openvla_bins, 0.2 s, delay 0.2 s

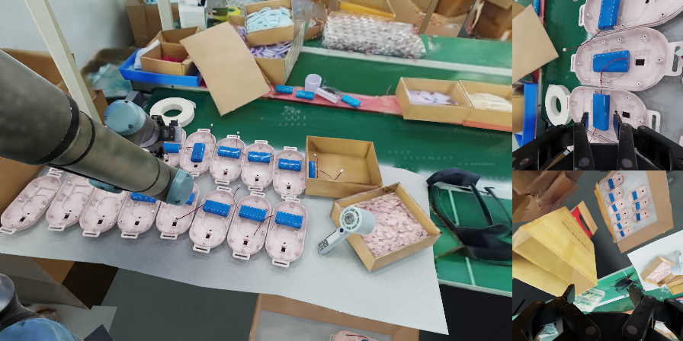R 415 280 186, 34 32 88, -73 -50 47, 87. L -279 -77 991, 0 11 99, -1 99 -11, 43. Camera 749, 1 -66 -75

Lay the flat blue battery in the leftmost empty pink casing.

128 128 128 128 128 128 255 128 121 121 99 128 128 134
